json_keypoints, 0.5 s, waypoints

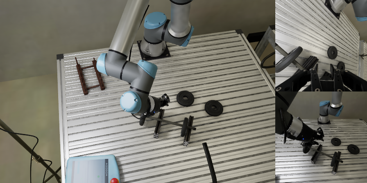R 470 -82 126, -27 53 -80, -21 78 59, 40. Camera 997 -316 1126, -53 12 -84, 22 98 0
{"arm": {"points": [502.7, -145.8, 222.3, 476.1, -105.0, 108.6, 463.7, -58.3, 144.1]}}

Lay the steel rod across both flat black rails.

{"arm": {"points": [514.6, -90.7, 227.9, 530.3, -98.9, 105.4, 481.7, -63.6, 111.7]}}
